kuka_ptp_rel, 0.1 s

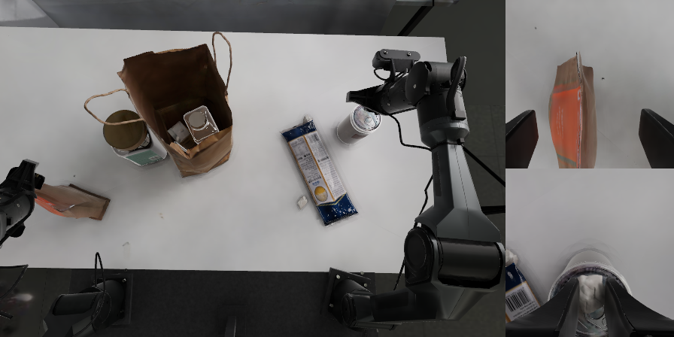R joints 11 115 -99 -1 67 0, 451 -331 149, 22 -3 -97, -8 -100 1, 18. L joints 3 62 -53 22 65 -71, 228 393 199, 28 37 -89, 92 -38 13, 69. Camera 194 -42 747, 17 -2 -99, 1 -100 2

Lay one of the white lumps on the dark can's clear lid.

R: PTP_REL {A1 0.04, A2 0.15, A3 -0.13, A4 -0.10, A5 0.14, A6 0.10}
R: GRIP(12.7)
L: GRIP(69.4)
